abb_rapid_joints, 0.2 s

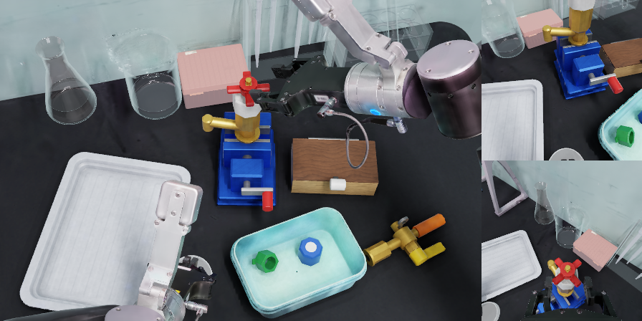R joints 42 28 -29 -90 28 54 24, 587 -57 236, 59 59 -55, 71 -70 0, 42. L joints -72 42 112 -110 -96 4 47, 432 79 57, 65 -26 -72, -39 -92 -2, 2. Camera 98 59 852, 52 -8 -85, -15 -99 0
T_ROB_R: MoveAbsJ [41.9,28.5,-29.5,-89.9,28.4,53.7,24.1], vmax, fine, tool0;
T_ROB_R: g_MoveTo 42.3;
T_ROB_L: MoveAbsJ [-71.8,41.9,111.7,-109.9,-95.9,4.0,46.7], vmax, fine, tool0;
T_ROB_L: g_MoveTo 2.3;

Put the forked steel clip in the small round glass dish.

T_ROB_R: MoveAbsJ [41.9,28.6,-29.6,-89.9,28.6,53.7,24.0], vmax, fine, tool0;
T_ROB_R: g_MoveTo 42.0;
T_ROB_L: MoveAbsJ [-70.5,41.7,112.5,-108.7,-94.7,2.9,46.0], vmax, fine, tool0;
T_ROB_L: g_MoveTo 0.0;
